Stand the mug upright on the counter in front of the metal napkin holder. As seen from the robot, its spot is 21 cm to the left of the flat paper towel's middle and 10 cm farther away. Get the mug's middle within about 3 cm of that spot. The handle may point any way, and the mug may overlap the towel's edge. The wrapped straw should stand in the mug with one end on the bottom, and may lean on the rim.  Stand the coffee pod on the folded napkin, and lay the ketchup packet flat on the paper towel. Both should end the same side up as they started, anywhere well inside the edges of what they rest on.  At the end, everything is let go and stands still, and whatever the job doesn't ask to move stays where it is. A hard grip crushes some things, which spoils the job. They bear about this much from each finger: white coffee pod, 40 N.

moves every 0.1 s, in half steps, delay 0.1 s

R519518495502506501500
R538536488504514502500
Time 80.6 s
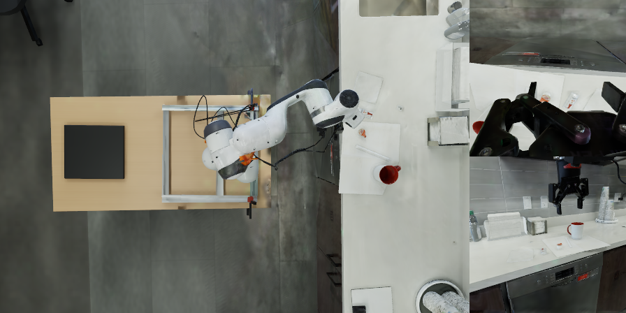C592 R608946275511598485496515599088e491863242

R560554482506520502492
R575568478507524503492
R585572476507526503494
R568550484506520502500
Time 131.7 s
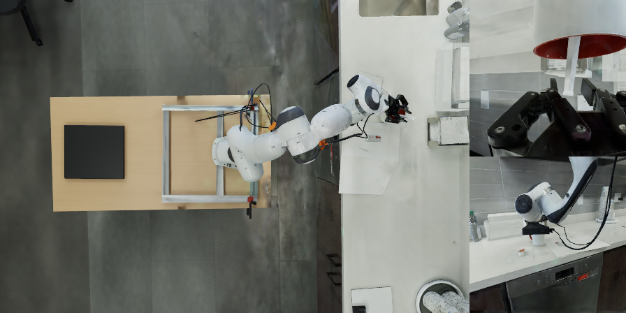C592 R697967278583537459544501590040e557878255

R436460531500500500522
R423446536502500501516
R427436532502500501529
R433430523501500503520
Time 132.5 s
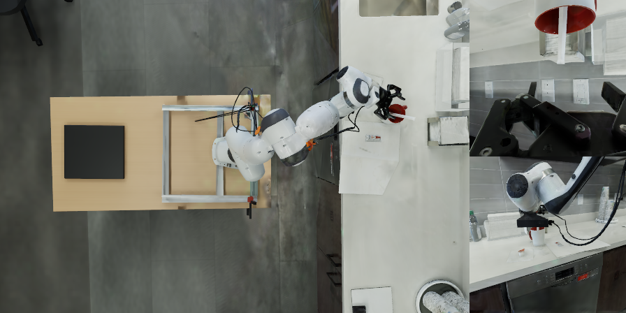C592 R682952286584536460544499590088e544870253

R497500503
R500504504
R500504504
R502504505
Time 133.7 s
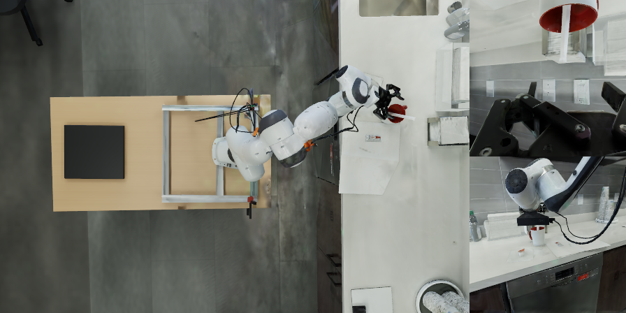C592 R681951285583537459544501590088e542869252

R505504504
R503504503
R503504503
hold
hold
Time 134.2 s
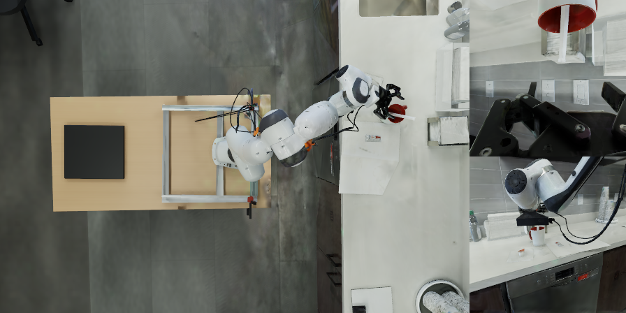C592 R681951286583538459544501590088e543869252

hold
hold
hold
hold
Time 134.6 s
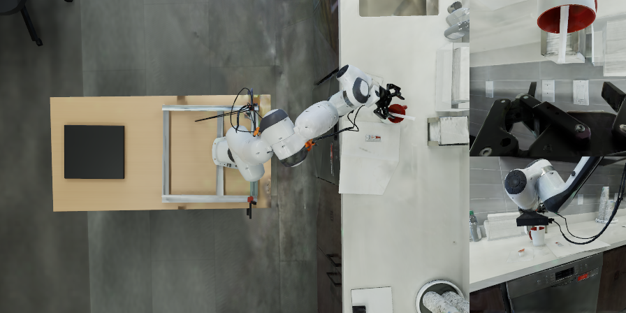C592 R682951286583538459544501590088e543869252

hold
hold
hold
hold
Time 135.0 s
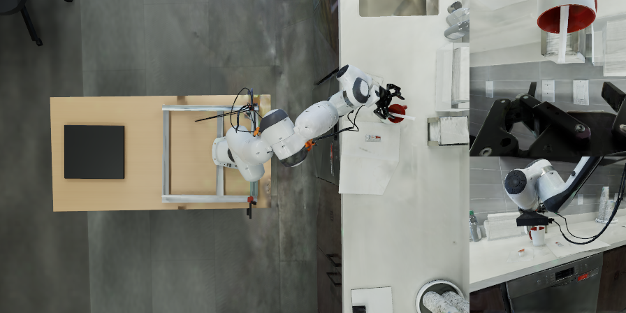C592 R682951286583538459544501590088e543869252

hold
hold
hold
hold
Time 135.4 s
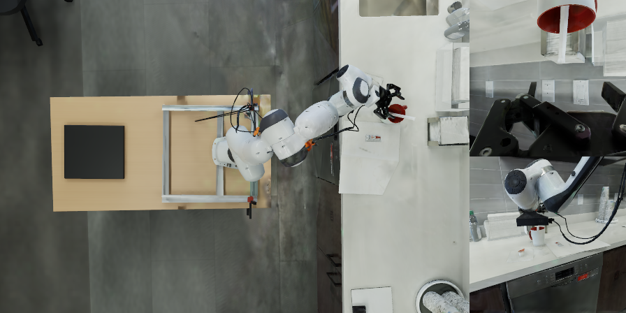C592 R682951286583538459544501590088e543869252

done
